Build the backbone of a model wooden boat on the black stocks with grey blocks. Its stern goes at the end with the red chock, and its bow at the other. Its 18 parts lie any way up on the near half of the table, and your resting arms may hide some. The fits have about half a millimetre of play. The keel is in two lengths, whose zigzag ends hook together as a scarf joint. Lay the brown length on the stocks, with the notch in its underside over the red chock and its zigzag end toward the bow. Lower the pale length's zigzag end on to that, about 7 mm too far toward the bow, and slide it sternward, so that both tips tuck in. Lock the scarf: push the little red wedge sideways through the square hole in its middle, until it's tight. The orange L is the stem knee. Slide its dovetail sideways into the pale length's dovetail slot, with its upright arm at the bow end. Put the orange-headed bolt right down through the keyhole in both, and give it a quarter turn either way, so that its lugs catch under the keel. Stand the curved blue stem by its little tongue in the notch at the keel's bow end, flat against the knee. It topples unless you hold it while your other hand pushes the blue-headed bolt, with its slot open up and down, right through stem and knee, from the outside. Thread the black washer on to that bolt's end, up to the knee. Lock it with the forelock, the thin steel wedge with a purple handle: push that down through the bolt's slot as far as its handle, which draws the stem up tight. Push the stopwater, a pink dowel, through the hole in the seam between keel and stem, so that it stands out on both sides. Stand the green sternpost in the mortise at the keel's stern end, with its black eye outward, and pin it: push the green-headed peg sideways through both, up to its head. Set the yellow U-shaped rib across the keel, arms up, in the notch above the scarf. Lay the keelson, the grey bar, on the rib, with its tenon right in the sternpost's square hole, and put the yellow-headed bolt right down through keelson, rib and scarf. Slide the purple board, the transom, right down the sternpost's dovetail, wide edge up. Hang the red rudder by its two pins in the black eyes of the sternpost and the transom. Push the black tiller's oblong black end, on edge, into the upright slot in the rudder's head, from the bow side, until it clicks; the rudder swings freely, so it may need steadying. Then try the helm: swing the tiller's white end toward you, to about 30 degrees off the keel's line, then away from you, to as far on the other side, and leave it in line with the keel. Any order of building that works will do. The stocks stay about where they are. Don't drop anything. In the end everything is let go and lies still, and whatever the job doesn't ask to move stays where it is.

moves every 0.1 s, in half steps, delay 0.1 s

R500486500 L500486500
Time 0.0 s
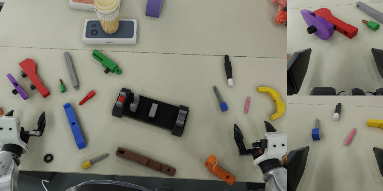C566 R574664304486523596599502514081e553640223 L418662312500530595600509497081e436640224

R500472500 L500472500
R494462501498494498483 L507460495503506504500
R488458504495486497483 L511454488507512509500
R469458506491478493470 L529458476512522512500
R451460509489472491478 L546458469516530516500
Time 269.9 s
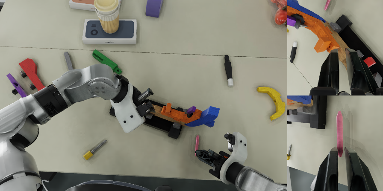C566 R532665282444562555565574483007e559633217 L506648304561578488423556469008e441611284

R450474473516514526493 L500512512523516523492
R444476473518516528493 L500512514528518524492
R457480482515512520493 L500510512521514519500
R475482497514514516493 L494512515523514521500
R485480508515518520493 L498512516528518524500
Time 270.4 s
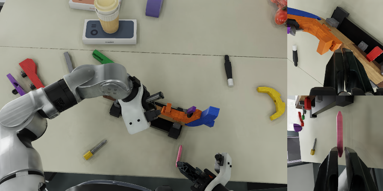C566 R521662276440545566548586485007e547637207 L508649306550586495414549486000e445608287

R494484529513520520493 L500514518532522528500
R505486548510516515493 L499516520534522528500
R507492539505510507493 L494514517523512521500
R508496527503508508493 L494514517523512519500
R505494522503504506493 L496514517523512521500
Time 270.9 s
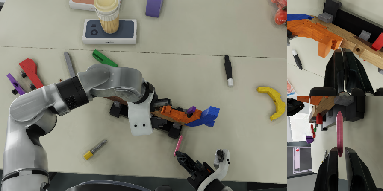C566 R521660283443536574538591485007e543640208 L509651308538592505408538507000e450606289

R505494524503504506493 L498514516525514521500
R505494520e497510519 L496514517521512519500
R506496517e494510517 L492512515516506514500
R506494517 L494510513512504511500
R508494511 L491508511509502509500
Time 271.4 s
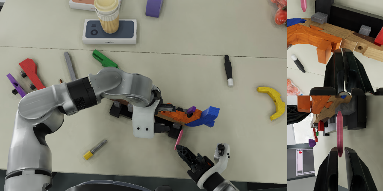C566 R522660287443534575536592485007e542641212 L510653309531594513406528520000e454606289

R505492505 L493506511509502507500
R502492502 L495506511509502507500
R502492502 L495506511509502507500
R502492502 L495508509507502505500
R502492502 L495508509505500505500
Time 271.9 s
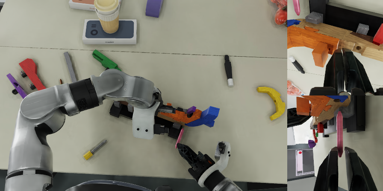C566 R522660288443534575535592485007e542642213 L510655310528595516406524522000e454606289

R502494502e488504504 L497510506
R502496502e486506504 L497512506e502512498
L495512509
L497508508
L495506509
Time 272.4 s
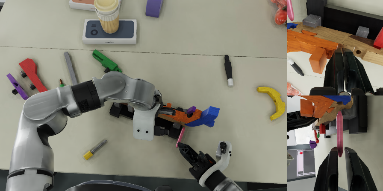C566 R523659288444533576535593486007e542642213 L510656309528595515406524523000e455608289

L493510509
L493512507
L493514507
L493514505
L493514505
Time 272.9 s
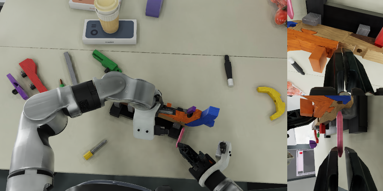C566 R523659288444533576535593486007e542642213 L510656310528595517406524524000e455608289

L492514503
L492514503
L492514503
L492514503
L492514503
L492514503
L492514503
L492514503
L492514503
L492514503
L492514503
R500500502 L492514503
R502500502 L492514503
R505498503500496500493 L492514503
R506498503500494500493 L492514503
R507496505498494502493 L492514503
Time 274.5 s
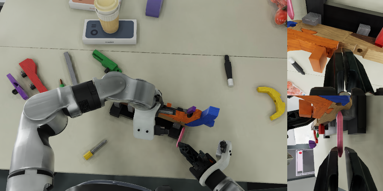C566 R523660288443534575536592486007e542643214 L510657310528594517406524524000e455608289

R503494508 L492514503
R503494508 L492514503
R503496508 L492514503
R503496510 L492514503
R504496512 L492514503
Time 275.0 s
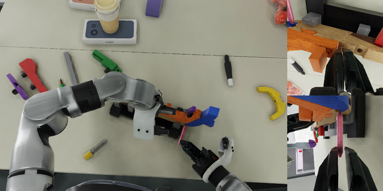C566 R525660290442534574536592485007e545643217 L510657310528594517406524524000e455608289

R502496512 L492514503
R502496512 L492514503
R501496508 L492514503
R501498504 L492514503
L492514503
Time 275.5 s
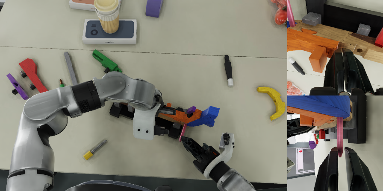C566 R525659292441534574535592486007e546643219 L510657310528594517406524524000e455608289

L492514503
L492514503
L492514503
L492514503
L492514503
L492514503
L492514503
L492514503
L492514503
L492514503
R503500504 L492514503
R503500510500498500493 L492514503
R506500515 L492514503
R507500519 L492514503
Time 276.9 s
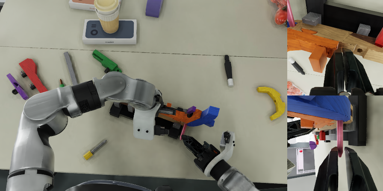C566 R526659294441534573536592486007e547643220 L510657310528594517406524524000e455608289

R504500512 L492514503
R504500512 L492514503
R506500511e494506517 L492514503
R506500515e495506521 L492514503
R506500513 L492514503
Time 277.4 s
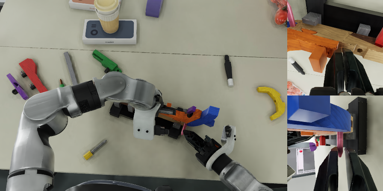C566 R527659297441534573535593486007e548643224 L510657310528594517406524524000e455608289

R506500513 L492514503
R506500511 L492514503
R503500510 L492514503
R503500506 L492514503
L492514503
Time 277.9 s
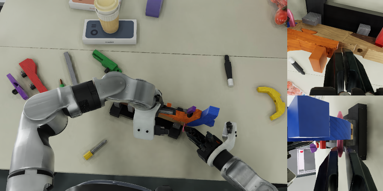C566 R528659299440534573535593485007e548643226 L510657310528594517406524524000e455608289

L492514503
L492514503
L492514503
L492514503
L492514503
L492514503
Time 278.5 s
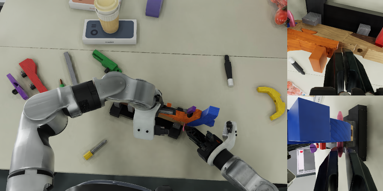C566 R528659299440534573535593486007e548643226 L510657310528594517406524524000e455608289

L492514503
L492514503
L492514503
L492514503
L492514503
R500500500500500500514 L492514503
R500500500500500500511 L492514503
R500500500500500500508 L492514503
L492514503
R508498487 L490500503
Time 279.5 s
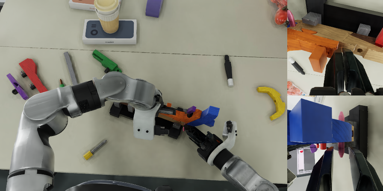C566 R528659299440533573535593486017e548643226 L510657310528594517406524524000e455608289

R517494475 L490486501
R523488464498498500500 L486472498
R523480462500498500500 L486460498
R530484466498496488500 L490460497494492499500
R534488469499494480500 L492468499488486498500
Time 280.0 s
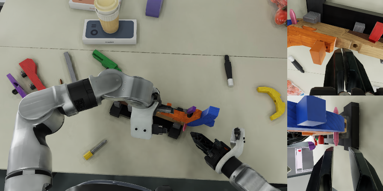C566 R533658293441537572538591485017e552641223 L508652309527595516405524522000e453606289

R536504485500490468506 L490474501479478495500
R534520495501488464506e533478502 L486476504475472493500
R535536507502488457506e530480510 L483478506471468492500
R536540513502488457500 L484480504470468490500
R522530511502492471500 L488490504479476495500
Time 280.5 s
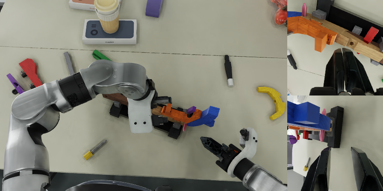C566 R540661292446551567562578491024e558637222 L506647308531595503405531500000e451605289

R526520511502492473500 L486492504481478497500
R527514508505492475500 L486494504481480497500
R532510510504492473500 L486494504481480495500
R523508507503496481500 L489494506488486498500
R519506507504496483500 L491494505490486497500e494486499
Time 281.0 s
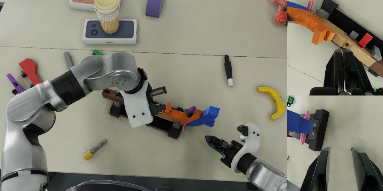C566 R545664293451558565575566497024e561634224 L505646308536593495408534483000e449605288

R517504508504494483500e514484502 L491496505490486499500e494486499
R519504509503494481500 L488498504488486500500
R519502509506494483500 L494498503487488496500
R519504509506494485500 L493496505487486496500
R519502507504496487500 L493500505492488499500
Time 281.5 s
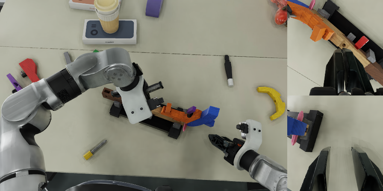C566 R548665295454562564582557504024e563632225 L503645308538592490410534472000e448604288

R513502504501500492500 L495500505496492501500
R508500503 L495500505
R508500501 L494500503
R506498501 L494500503
R506498501 L496500503
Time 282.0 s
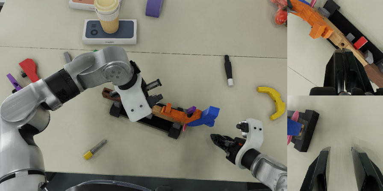C566 R549666295456563564584555504024e564631226 L503645309539592490411534469000e447604288

R504498501
R504498501
hold
hold
R513500506504492487500 L492496501487490496500
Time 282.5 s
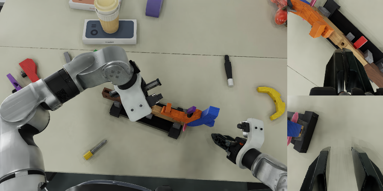C566 R549665295456563564584554504024e565630226 L503645309539592490411534468000e447604288

R526502515508484473500 L488494502477478493500
R535504519511480460500 L484492502470470490500
R535506519513478460500 L486490502468468488500
R533504520513476460500 L486490502468470488500
R531500522511474460500 L486490502468470488500
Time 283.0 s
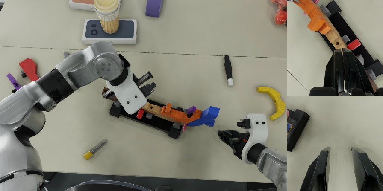C566 R556665299463567564592532520024e568626228 L499644309547586481422531446000e444605287

R529500520511474460500 L484492504468468488500
R529500518509474460500 L484492504468468488500
R529500518509474462500 L486490504468468488500e483494492
R527498519509474460500 L486490502468470488500e483494492
R527498517509474460500 L484494502466468489500
